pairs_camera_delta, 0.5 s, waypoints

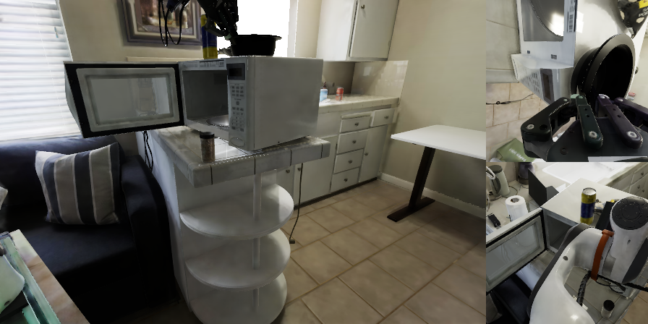R -26 -372 718, 49 55 68, 57 -79 24, 14. Camera 271, -1 -93 -36

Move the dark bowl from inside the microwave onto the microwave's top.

position x=-4 y=+0 z=-1 rotation rx=-0.1 ry=-0.2 rz=+0.0 grip=-14
